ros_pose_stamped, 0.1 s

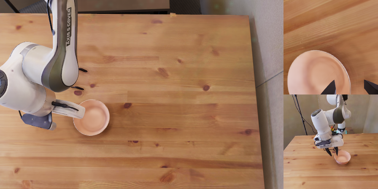R 660 -157 61, 8 28 -96, -26 -92 -29, 49. Camera 815 85 954, -23 0 -97, 4 100 -1
pose: {position: {x: 0.6603, y: -0.1568, z: 0.0612}, orientation: {x: -0.980, y: 0.136, z: -0.021, w: 0.146}}
gripper: {position: 0.0488}

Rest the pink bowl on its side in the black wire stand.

pose: {position: {x: 0.6556, y: -0.1524, z: 0.0521}, orientation: {x: -0.980, y: 0.136, z: -0.022, w: 0.147}}
gripper: {position: 0.0501}
